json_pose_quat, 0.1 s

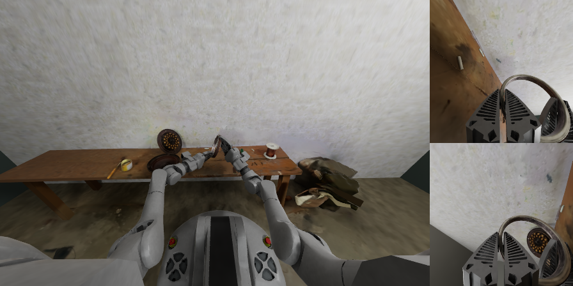R 558 -14 226, 76 51 40, 25 33 -91, 14. L 578 49 93, 78 -59 -19, 0 -31 95, 13. Base. Camera -125 22 594, 86 0 -50, 0 -100 -1
{"right": {"position": [0.558, -0.014, 0.226], "rotation": [0.763, -0.466, 0.289, -0.343], "gripper": 0.014}, "left": {"position": [0.578, 0.049, 0.093], "rotation": [0.530, 0.727, 0.255, 0.353], "gripper": 0.013}, "base": [0.000, 0.000, 0.000]}

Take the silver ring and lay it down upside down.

{"right": {"position": [0.559, -0.009, 0.232], "rotation": [0.744, -0.495, 0.275, -0.354], "gripper": 0.001}, "left": {"position": [0.579, 0.045, 0.094], "rotation": [0.557, 0.707, 0.268, 0.344], "gripper": 0.001}}
